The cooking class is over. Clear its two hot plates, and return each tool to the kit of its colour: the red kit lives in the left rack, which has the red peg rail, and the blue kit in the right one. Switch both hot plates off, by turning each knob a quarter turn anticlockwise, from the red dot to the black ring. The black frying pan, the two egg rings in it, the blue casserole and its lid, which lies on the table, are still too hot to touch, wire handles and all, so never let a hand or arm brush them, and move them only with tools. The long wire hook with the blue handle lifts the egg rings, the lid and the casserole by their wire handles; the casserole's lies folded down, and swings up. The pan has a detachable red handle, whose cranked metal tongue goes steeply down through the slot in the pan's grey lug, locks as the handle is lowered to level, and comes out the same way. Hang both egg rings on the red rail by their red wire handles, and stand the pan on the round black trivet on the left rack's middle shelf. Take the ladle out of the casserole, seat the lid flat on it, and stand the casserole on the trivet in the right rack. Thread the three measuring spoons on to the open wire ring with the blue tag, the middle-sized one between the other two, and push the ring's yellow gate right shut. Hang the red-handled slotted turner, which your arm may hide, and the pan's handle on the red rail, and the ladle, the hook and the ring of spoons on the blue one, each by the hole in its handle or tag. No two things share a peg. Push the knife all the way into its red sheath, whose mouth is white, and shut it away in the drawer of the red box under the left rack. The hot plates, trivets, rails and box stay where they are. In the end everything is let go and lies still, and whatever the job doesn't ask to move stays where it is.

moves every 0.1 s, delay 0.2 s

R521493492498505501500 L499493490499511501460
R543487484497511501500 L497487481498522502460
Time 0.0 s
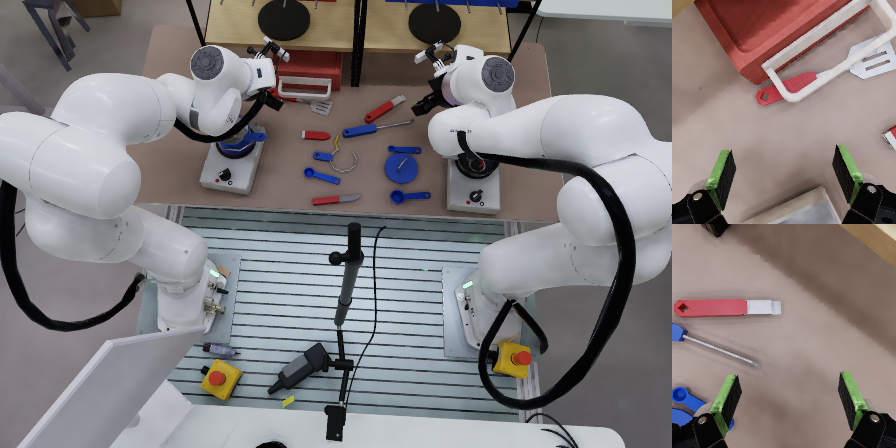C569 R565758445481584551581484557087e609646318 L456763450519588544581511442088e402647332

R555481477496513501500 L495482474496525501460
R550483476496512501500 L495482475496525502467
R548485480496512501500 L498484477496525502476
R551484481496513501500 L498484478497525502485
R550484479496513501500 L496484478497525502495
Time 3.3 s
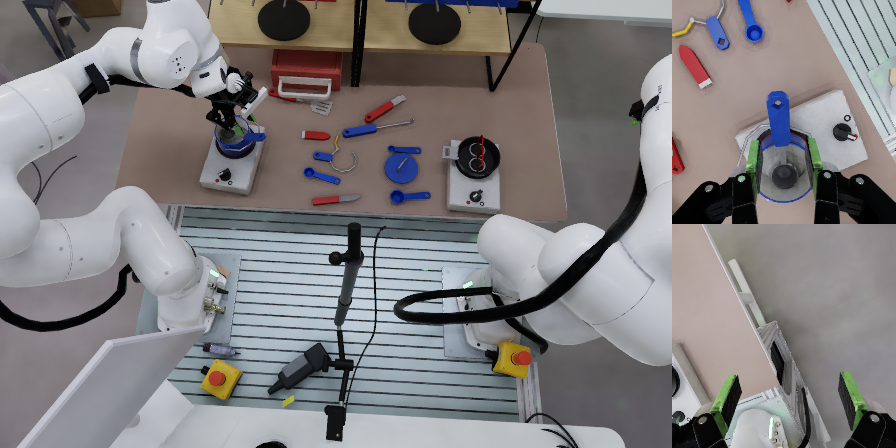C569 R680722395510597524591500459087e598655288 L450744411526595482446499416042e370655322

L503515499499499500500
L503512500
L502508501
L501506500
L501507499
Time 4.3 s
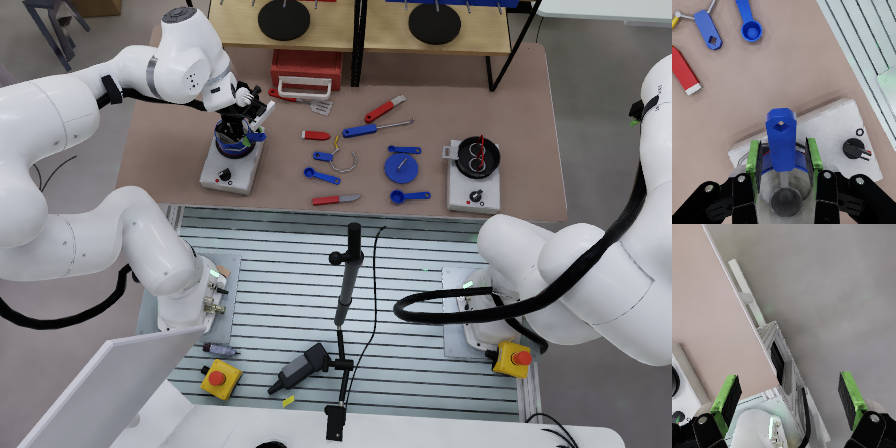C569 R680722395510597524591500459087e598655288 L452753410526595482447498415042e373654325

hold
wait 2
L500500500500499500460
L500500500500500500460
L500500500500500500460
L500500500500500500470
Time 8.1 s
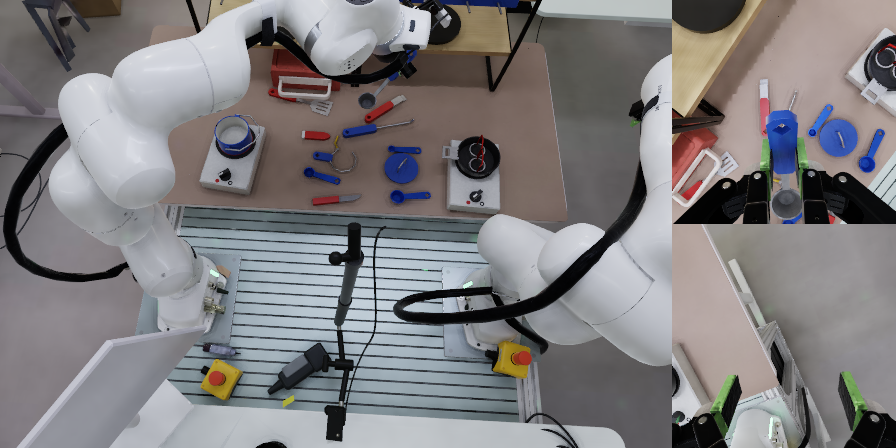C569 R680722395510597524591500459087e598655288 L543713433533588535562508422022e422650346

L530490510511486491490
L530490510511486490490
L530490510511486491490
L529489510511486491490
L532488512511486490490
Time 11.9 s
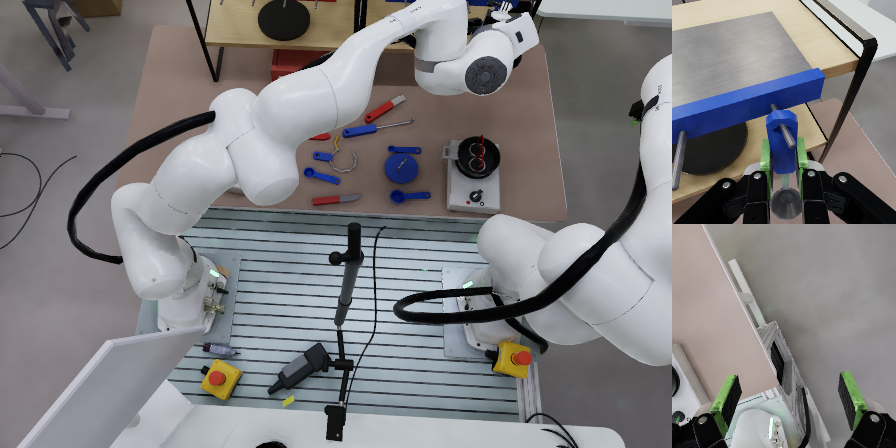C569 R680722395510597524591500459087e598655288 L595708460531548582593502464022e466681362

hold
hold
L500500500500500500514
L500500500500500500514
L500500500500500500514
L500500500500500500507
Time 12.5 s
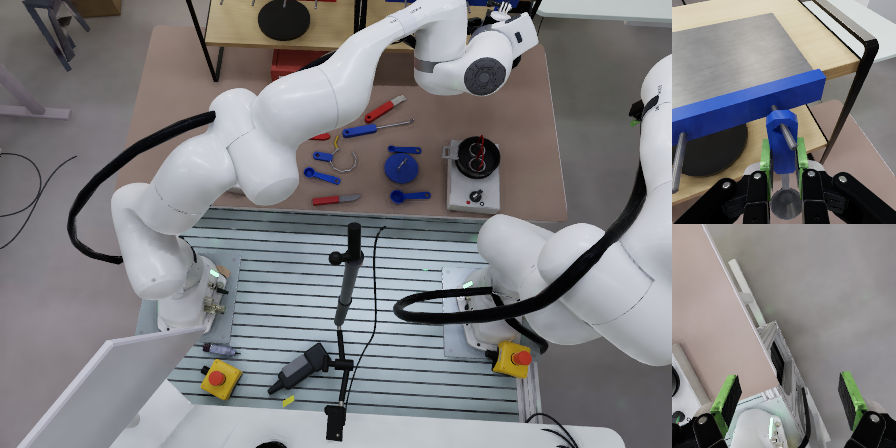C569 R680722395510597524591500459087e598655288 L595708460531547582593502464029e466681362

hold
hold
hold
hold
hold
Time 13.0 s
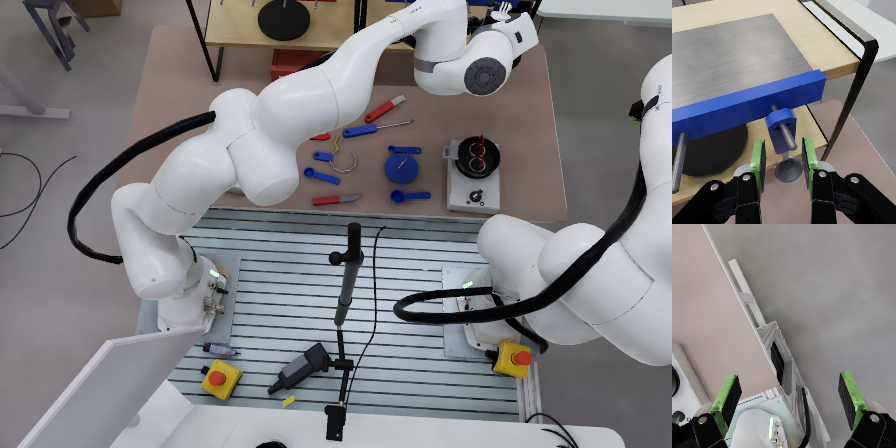C569 R680722395510597524591500459087e598655288 L595708460531547582593501464036e466681362

hold
hold
L498496485
L495492470
L491493455499501501500
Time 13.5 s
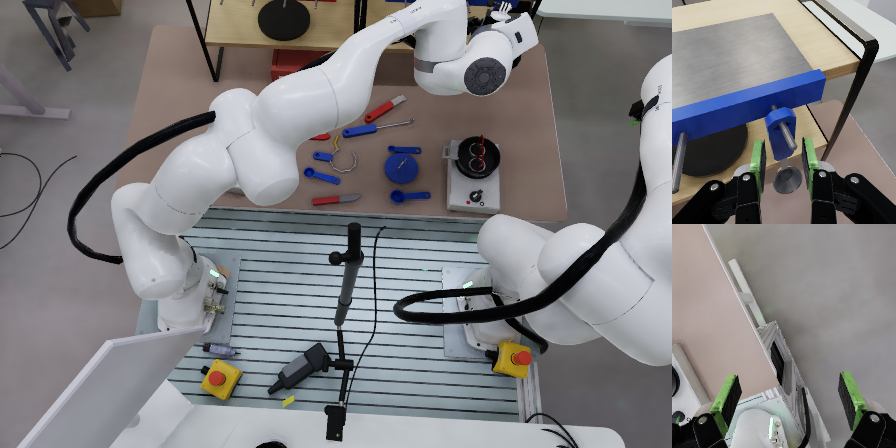C569 R680722395510597524591500459087e598655288 L595708459531548582593501464036e464679360

L488499451497502502500
L476512460489508506500
L463517469483512511500
L455517478479515512500
L458517476480516512500
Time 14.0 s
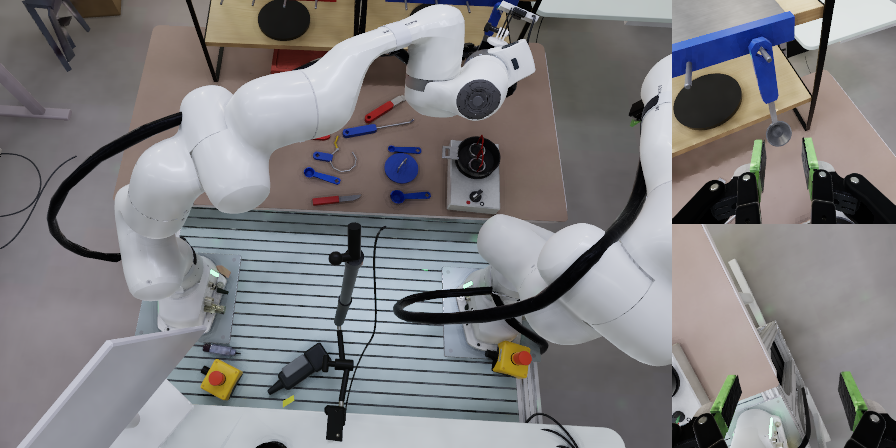C569 R680722395510597524591500459087e598655288 L585710437534561571589505454036e452665353

L461523472481517512500
L458523475482517511500
L457525481485516508500
L458527484487516506500
L461533489492516503500
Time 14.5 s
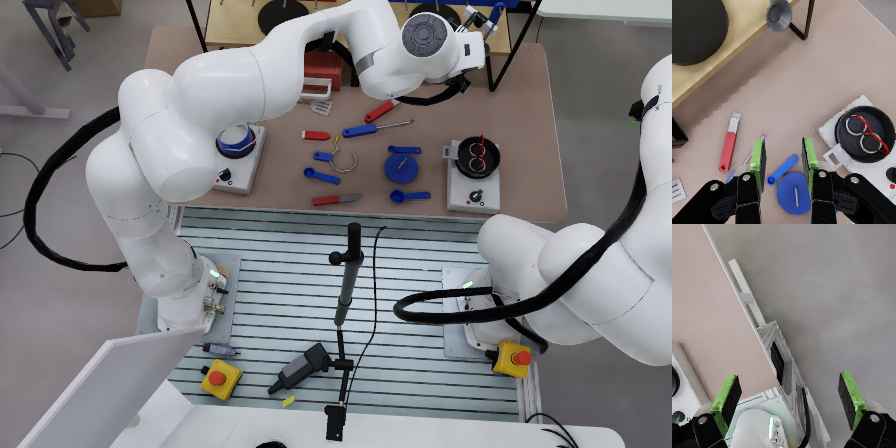C569 R680722395510597524591500459087e598655288 L562720427533587537571503429036e434654351

L463534493495516499500
L465538498500515495500
L467539501502514493500
L469540504504513492500
L473537504504513492500
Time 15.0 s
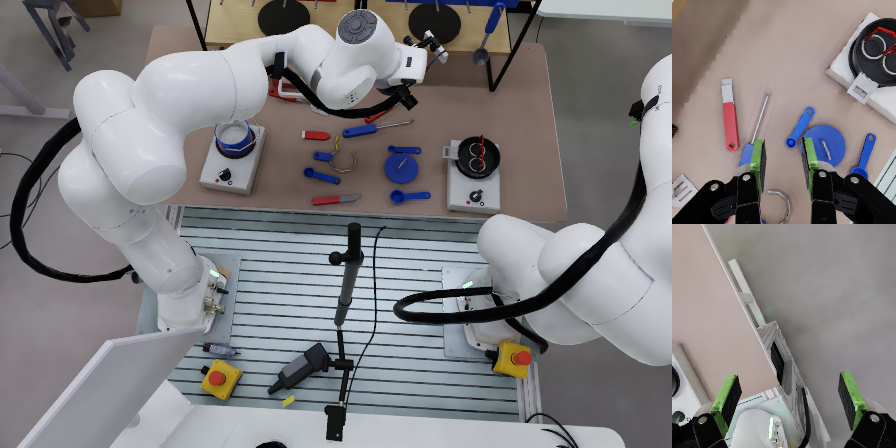C569 R680722395510597524591500459087e598655288 L542739427543588522549498413036e424650348

L483522503503508494500
L487518502502507494500
L490513501502507496500
L484522503502507495500
L488519503503506496500
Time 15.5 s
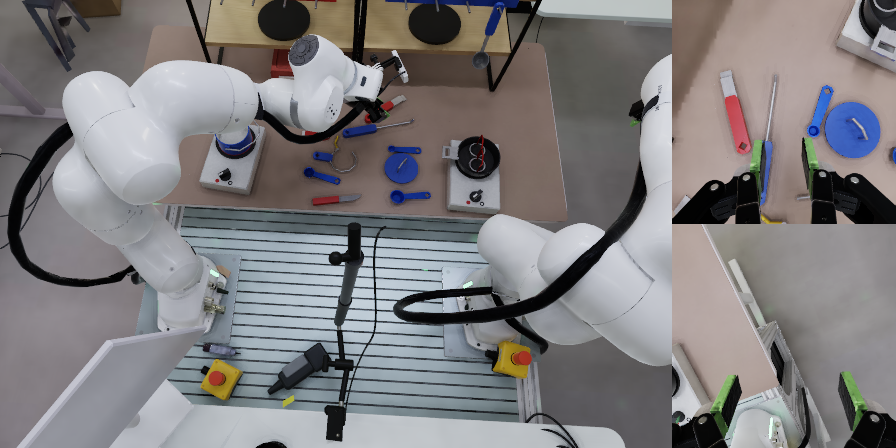C569 R680722395510597524591500459087e598655288 L532753429555582518534497406036e423650348

L486522504503507494500
L488518502503507495500
L483523503503509494500
L489517502502507495500
L495509502501503497500
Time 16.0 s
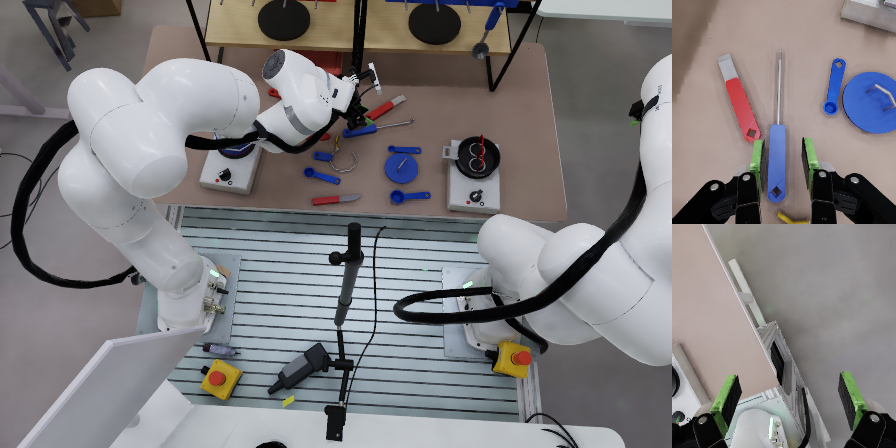C569 R680722395510597524591500459087e598655288 L524763432562577515524499403036e424651350

L504499499
L504497498
L501500498
L501499499
L502499499
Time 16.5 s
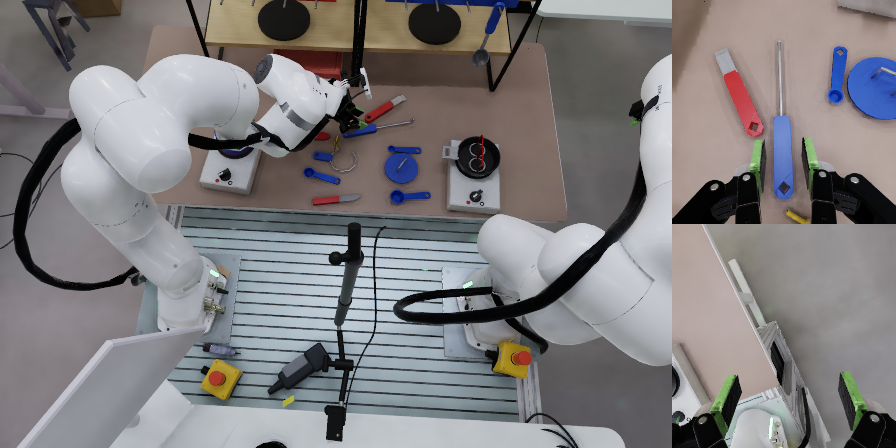C569 R680722395510597524591500459087e598655288 L522766432566574514521500402036e424651352

L502499499
hold
hold
hold
hold
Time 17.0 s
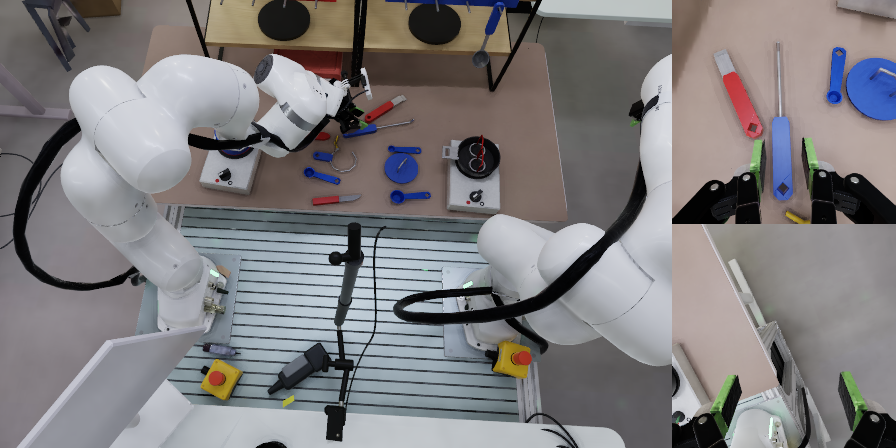C569 R680722395510597524591500459087e598655288 L522766432566574514520500402036e424651352

hold
hold
hold
hold
hold
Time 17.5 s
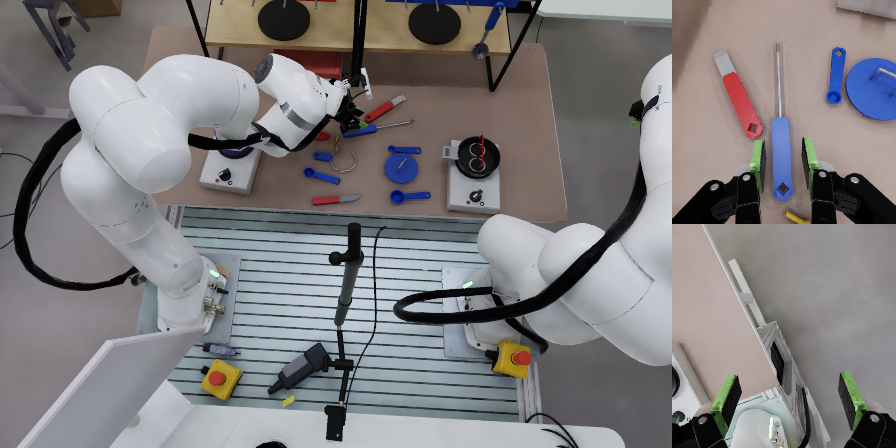C569 R680722395510597524591500459087e598655288 L522766432566574514520500402036e424651352

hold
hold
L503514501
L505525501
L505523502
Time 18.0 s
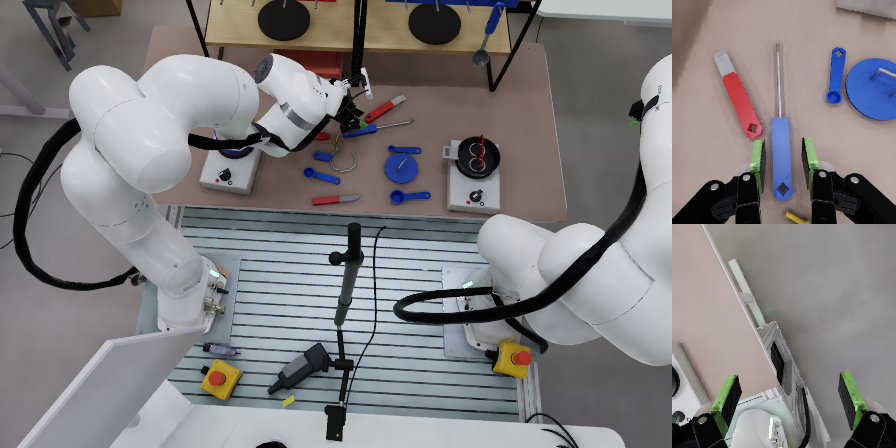C569 R680722395510597524591500459087e598655288 L522766432566574513520500402036e425651353

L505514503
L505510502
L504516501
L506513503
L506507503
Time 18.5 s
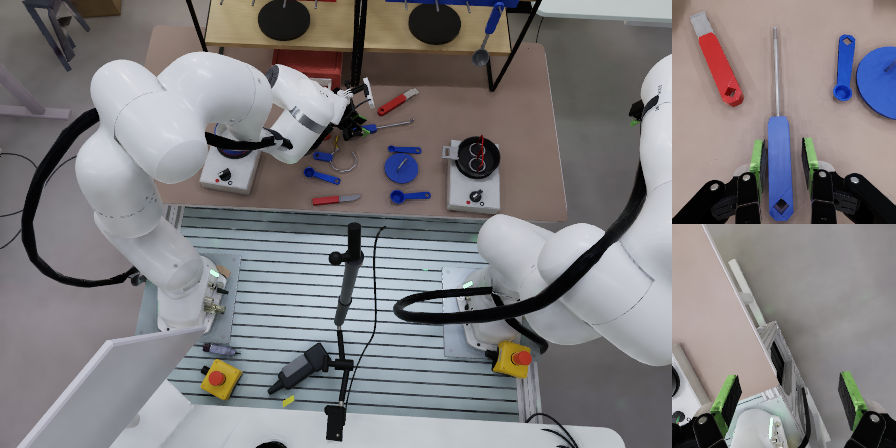C569 R680722395510597524591500459087e598655288 L525777432566574513520499402036e430655358

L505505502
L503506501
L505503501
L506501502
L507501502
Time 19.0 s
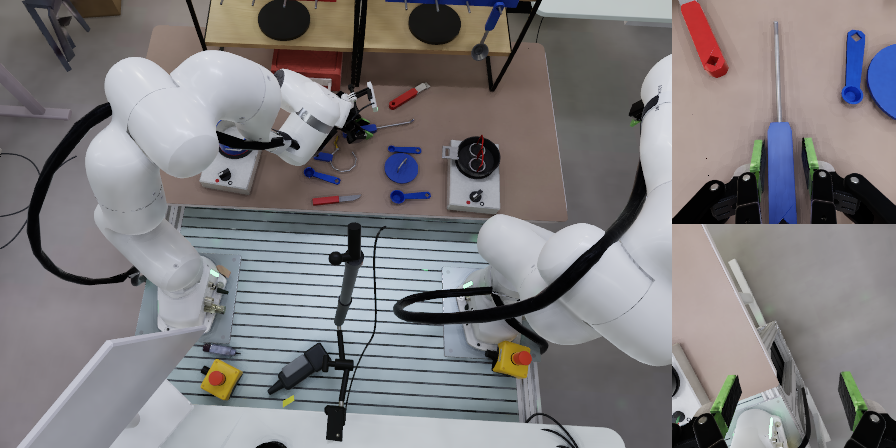C569 R680722395510597524591500459087e598655288 L527780433566574513520500402036e433657361

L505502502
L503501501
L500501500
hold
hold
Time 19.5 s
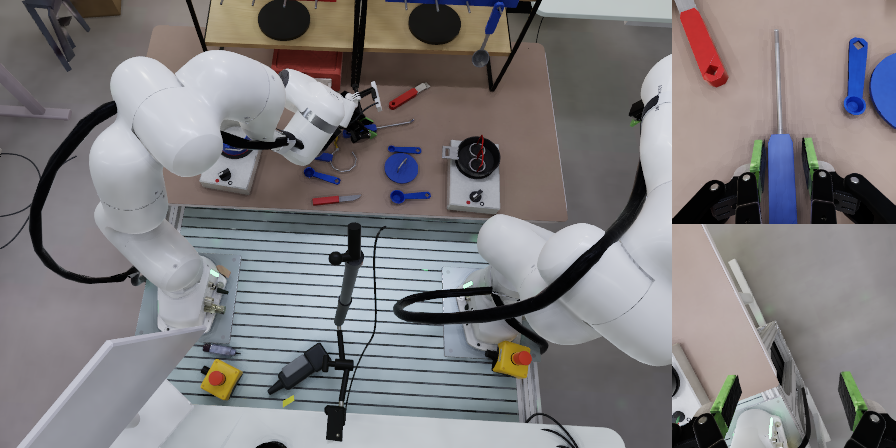C569 R680722395510597524591500459087e598655288 L529780434566574513520500402036e434658362

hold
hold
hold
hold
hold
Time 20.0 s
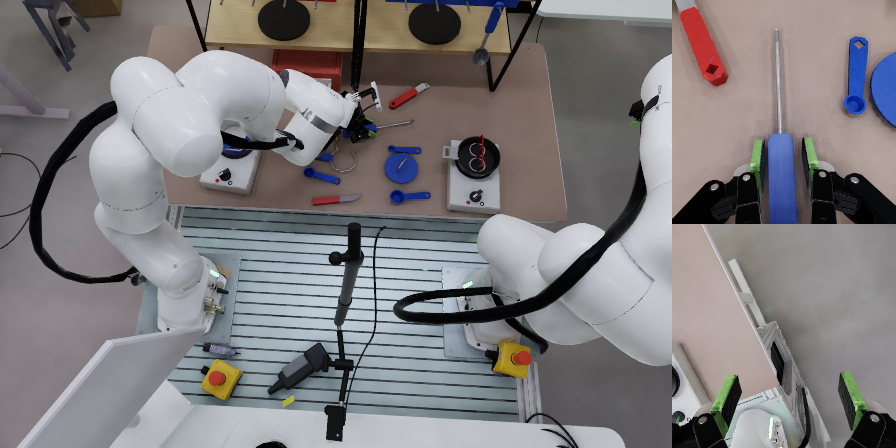C569 R680722395510597524591500459087e598655288 L529780434566574513520500402036e434658362

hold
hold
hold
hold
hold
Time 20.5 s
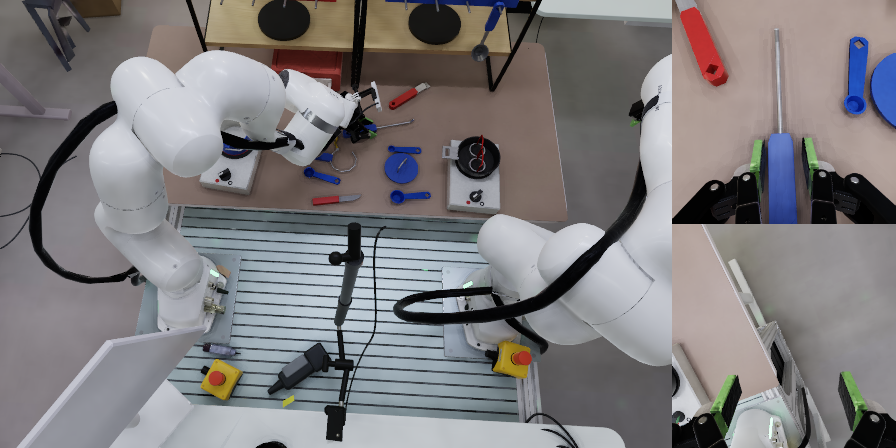C569 R680722395510597524591500459087e598655288 L529780434566574514520500402036e434658362

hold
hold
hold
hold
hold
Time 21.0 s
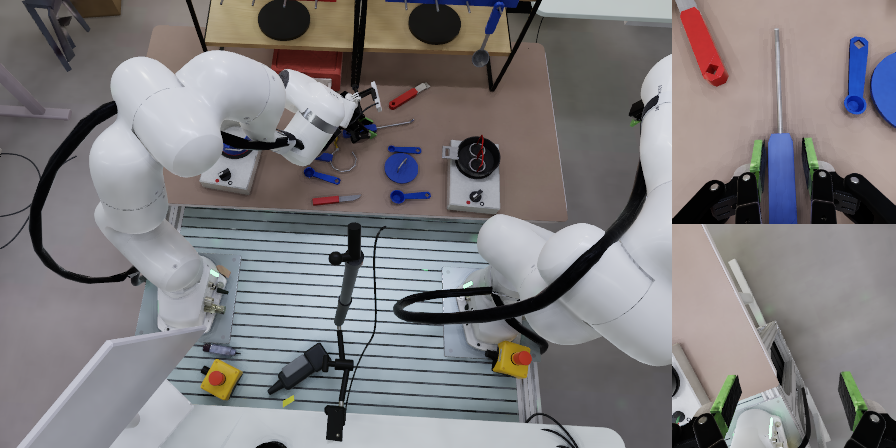C569 R680722395510597524591500459087e598655288 L529780434566574514520500402036e434658362

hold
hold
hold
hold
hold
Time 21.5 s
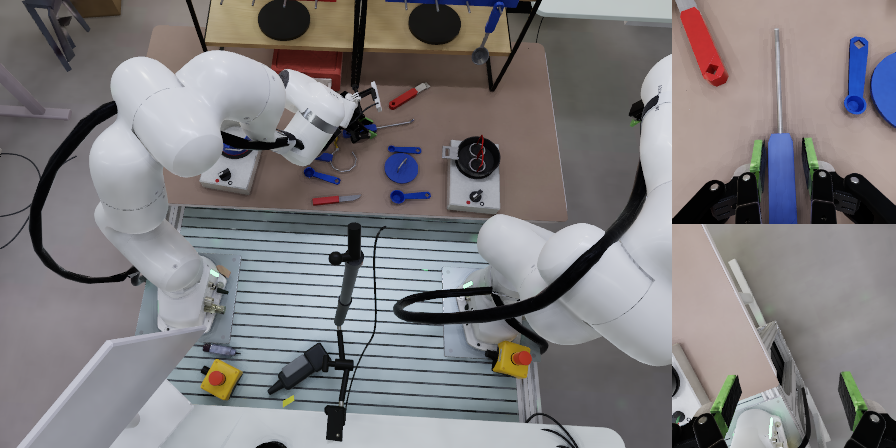C569 R680722395510597524591500459087e598655288 L529780434566574514520500402036e434658362

hold
hold
hold
hold
hold
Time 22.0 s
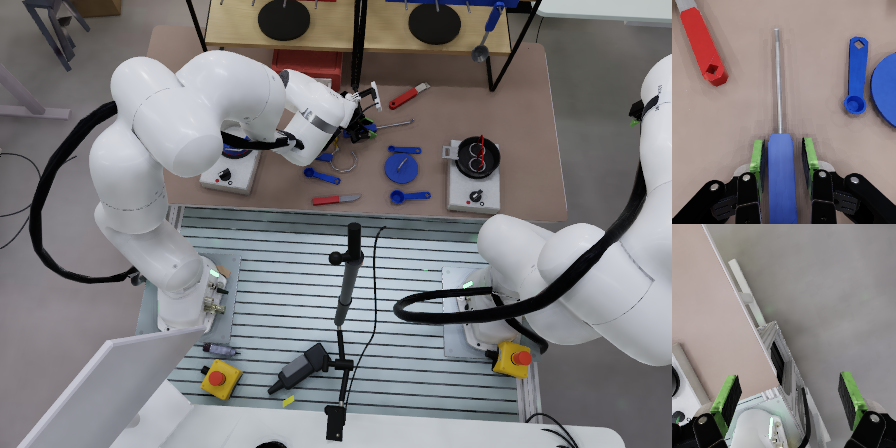C569 R680722395510597524591500459087e598655288 L529780434566574514520500402036e434658362

hold
hold
hold
hold
hold
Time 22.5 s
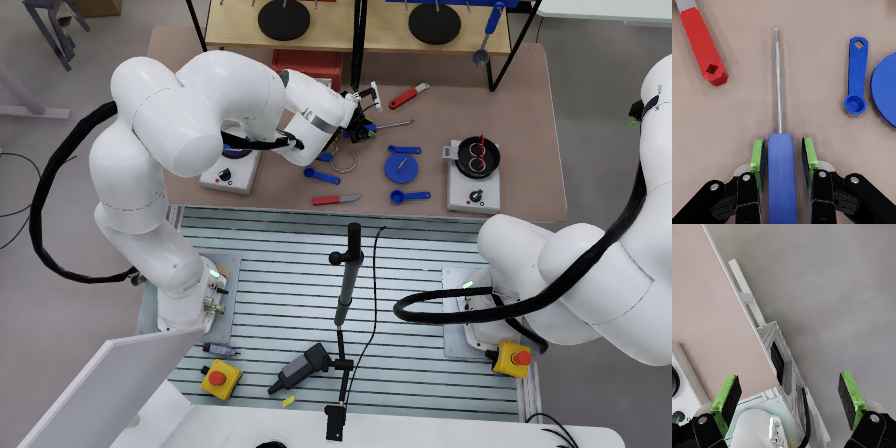C569 R680722395510597524591500459087e598655288 L529780434566574514520500402036e434658362

hold
hold
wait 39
L500500500499500500464
L500500500499500500464
L500500500500500500467
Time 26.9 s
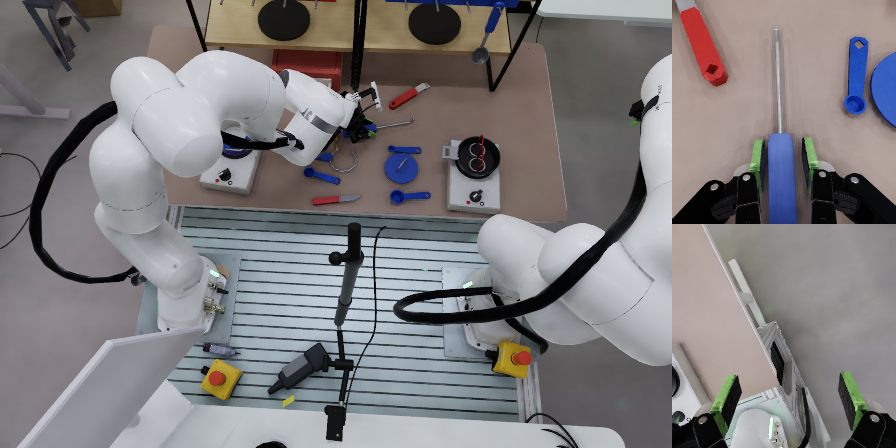C569 R680722395510597524591500459087e598655288 L529780433566574513520500402034e434658362

L500501500500500500476
L500501500500500500478
L500501500499500500478
L500501500499500500478
hold
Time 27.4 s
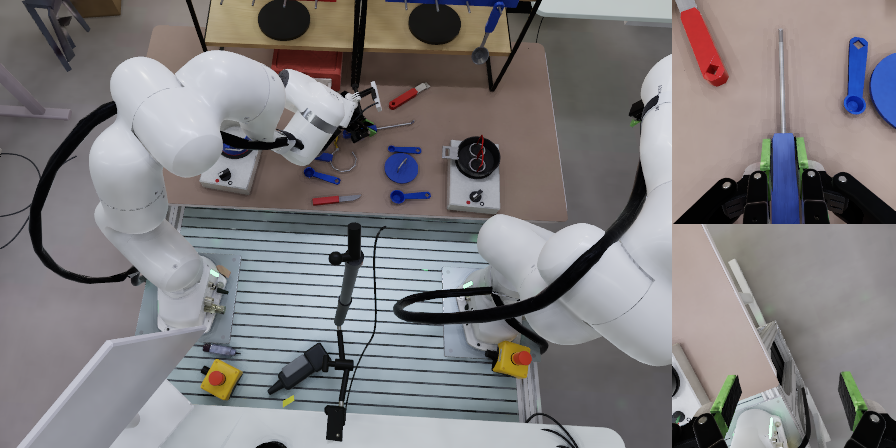C569 R680722395510597524591500459087e598655288 L529780434566574513520500402022e434657362

hold
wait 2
L500478500
L500454500
L507438495500503501490
L513443488500506502490
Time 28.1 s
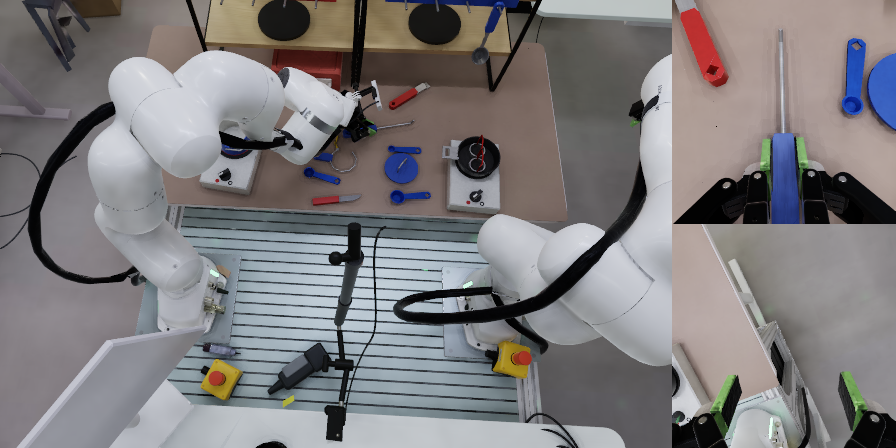C569 R680722395510597524591500459087e598655288 L529776434565575513520499402022e433657360

L521469483499508505490
L525481483499509505490
L527488482499510505490
L517490492500505502490
L518491491500505502490
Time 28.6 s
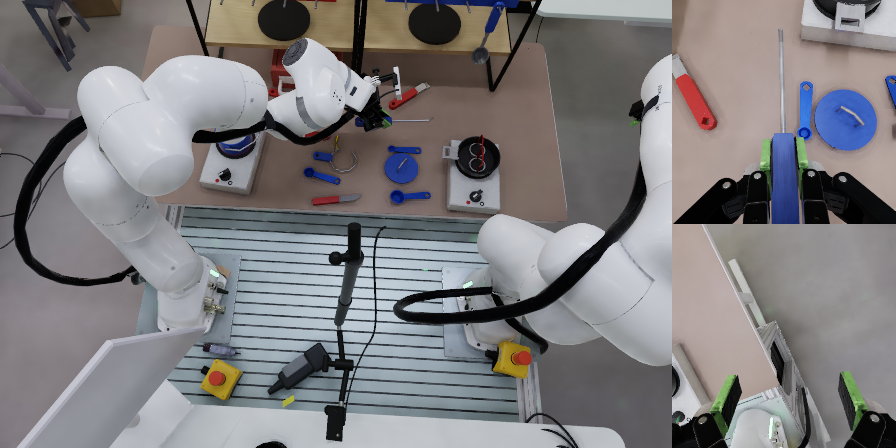C569 R680722395510597524591500459087e598655288 L540757423561579502504500400022e427652352

L522493485500509503490
L530490482500510504490
L519492492500505502490
L515498498500502501490
L516500499
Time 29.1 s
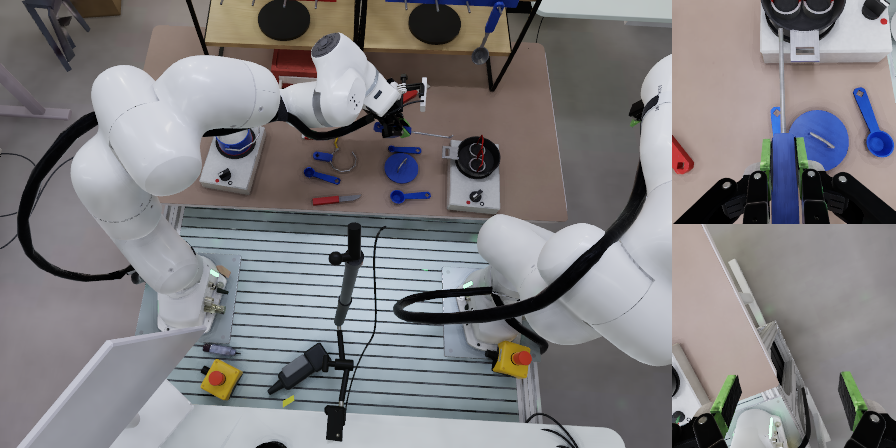C569 R680722395510597524591500459087e598655288 L550755416557582495491500400022e430653353

L519499499
L515498501
L511497501500500500490
L510497502
L509497502
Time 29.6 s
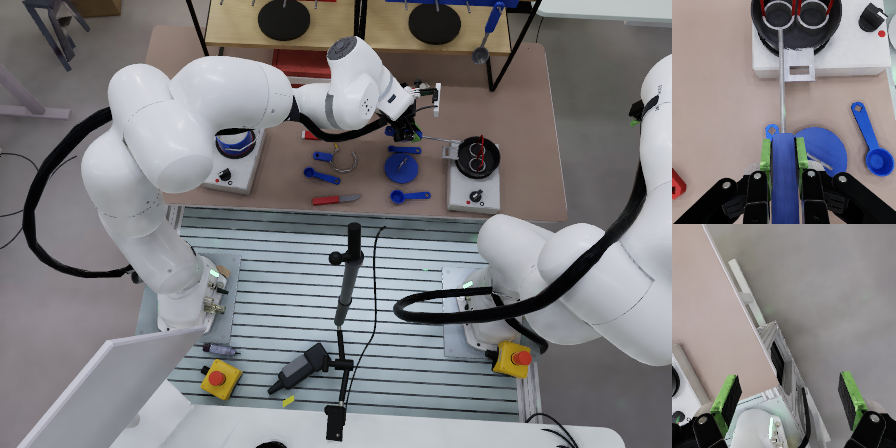C569 R680722395510597524591500459087e598655288 L556756414556582494489500401022e434655355

L508497501
L508497501501500500490
L508497501
L506496502
L503495503
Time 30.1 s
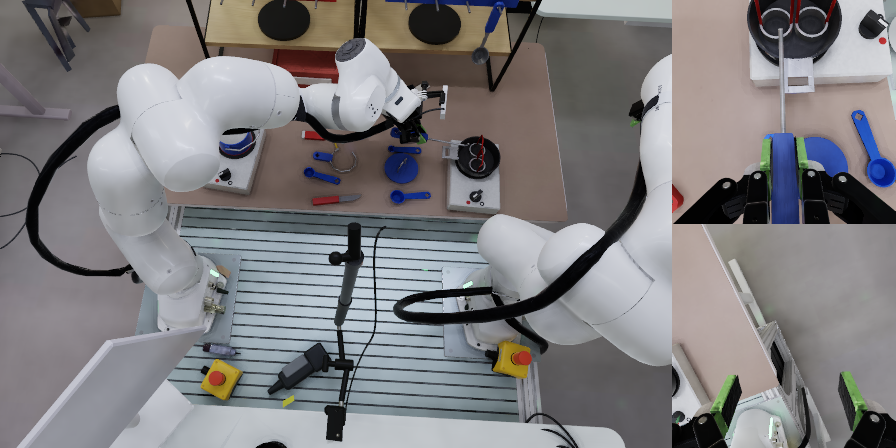C569 R680722395510597524591500459087e598655288 L560757413556583493488500401022e436656356

L501495503
L501495503
L501495503
L501495503
L500497502
hold
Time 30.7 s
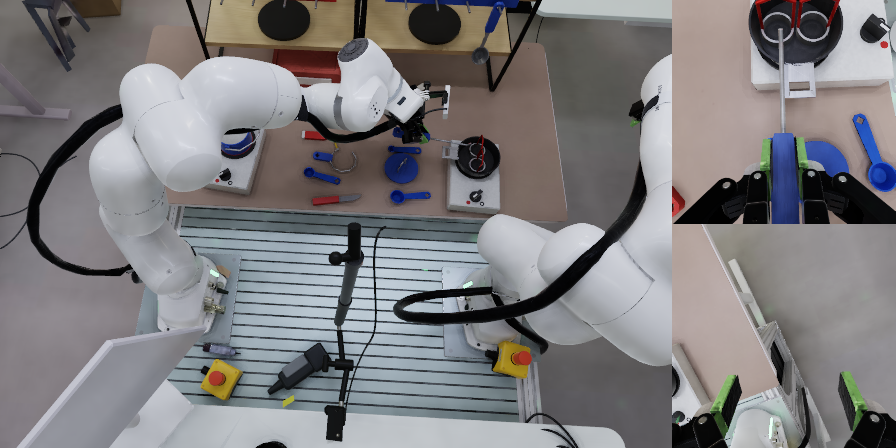C569 R680722395510597524591500459087e598655288 L561757414556583494489500401022e437657356

hold
hold
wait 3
L510500499500500501490
L520501498500499502490
L526502499
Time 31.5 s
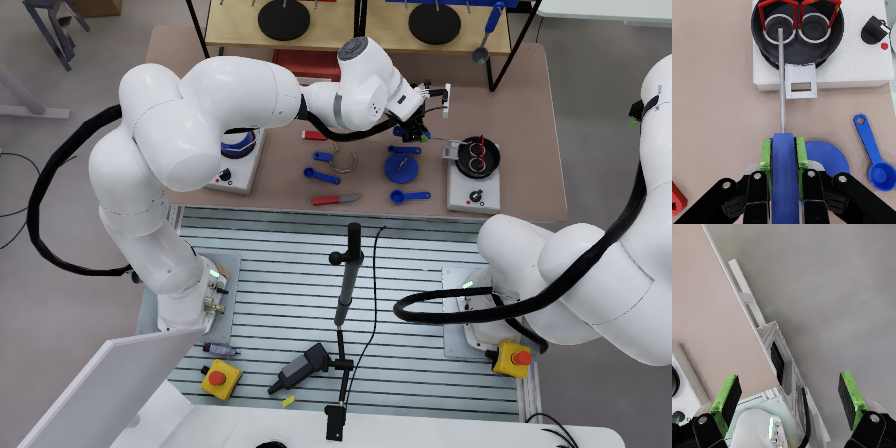C569 R680722395510597524591500459087e598655288 L561756414556583494489500401022e437657357

L524503500
L513496502
L507490501
L501487500
L500486500
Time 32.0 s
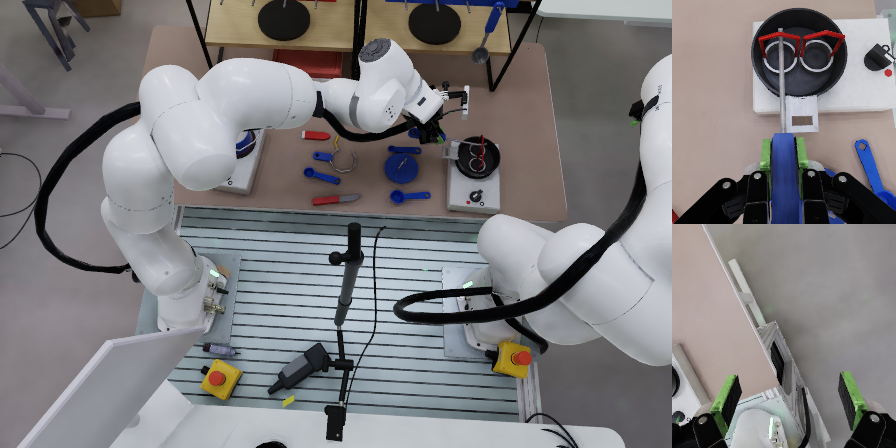C569 R680722395510597524591500459087e598655288 L570755412555583494490500401022e442660358

L500491500
L500496500
L501497500
L501493500
L499485500
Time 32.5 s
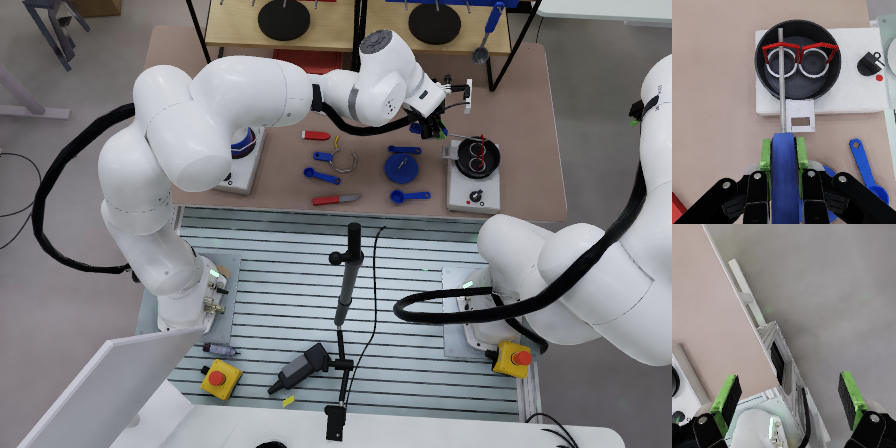C569 R680722395510597524591500459087e598655288 L570751412555583494490500401022e440658357

L497480501500499501490
L493474501500497501490
L489471501500496500490
L479470500500494500490
L472471501500492500490
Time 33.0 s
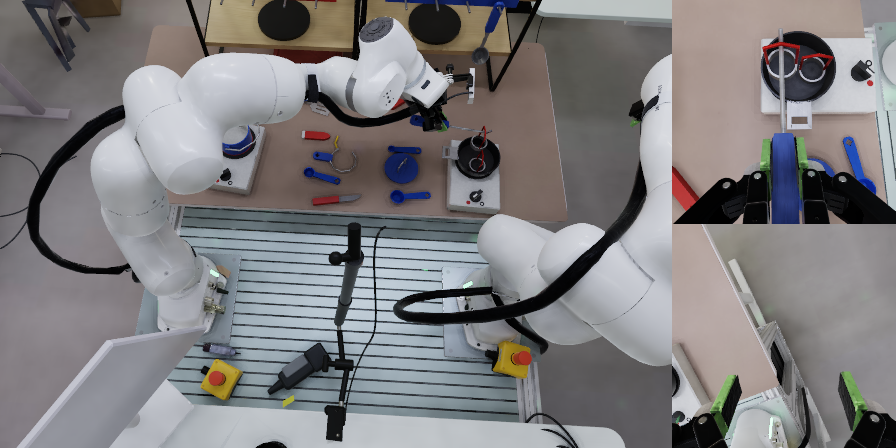C569 R680722395510597524591500459087e598655288 L568739413555584496494500400022e435655354

L463473502500489500490
L458475502500487500490
L451478502501486501490
L450479502501485500490
L448481503500484500490
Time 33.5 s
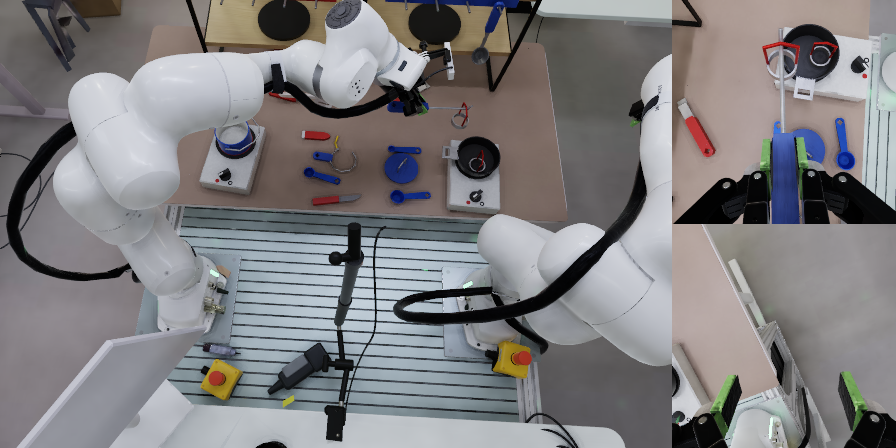C569 R680722395510597524591500459087e598655288 L551726415555584506512499401022e421649344

L447482503500483500490
L447481503500482501490
L447480502501482501490
L447481503501482500490
L447482503500481500490
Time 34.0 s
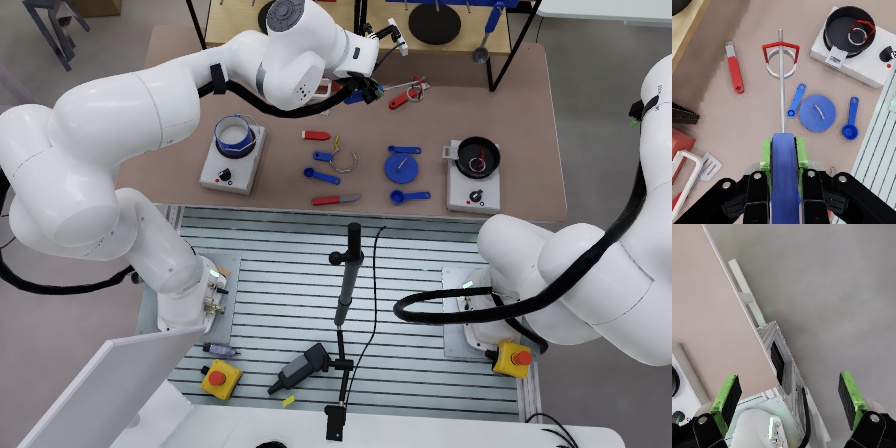C569 R680722395510597524591500459087e598655288 L521714418549584524545500411022e401648326

L447482503500480500490
L449480503500479501490
L449481503500478500490
L450481503500478500490
L451482503501478500490
